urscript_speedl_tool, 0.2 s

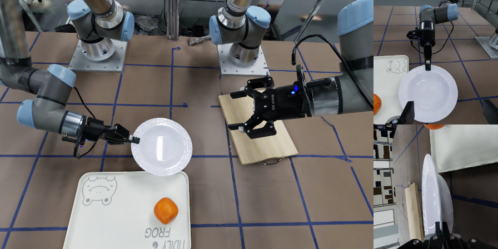R -141 616 284, 90 42 -5, -42 91 3, 4. L 136 404 276, -81 57 17, 13 -11 98, 87. Camera 710, 5 87 50, 100 -6 0

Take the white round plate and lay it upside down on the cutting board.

speedl(in_tool([0.017, -0.039, -0.001, -0.04, -0.06, 0.38]), a=5) # right
rq_move(255) # right
speedl(in_tool([0.000, 0.000, 0.000, 0.00, 0.00, 0.00]), a=5) # left
rq_move(1) # left
